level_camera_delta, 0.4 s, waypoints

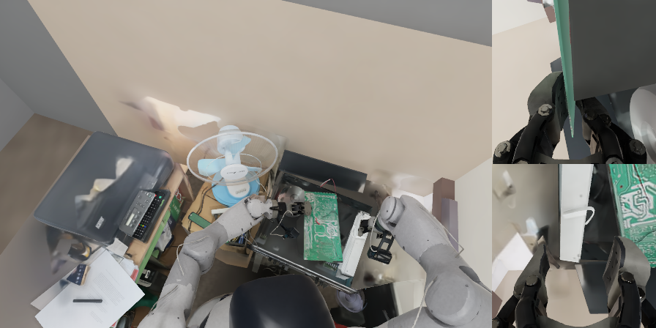R 474 1054 286, -1 100 1, -94 -1 33, 61. L 286 1145 411, 98 16 6, -17 96 20, 6. Camera 1293, 1 88 48, 100 -2 0

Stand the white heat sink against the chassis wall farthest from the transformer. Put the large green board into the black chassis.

R500500500500500500501 L501508499500500500494
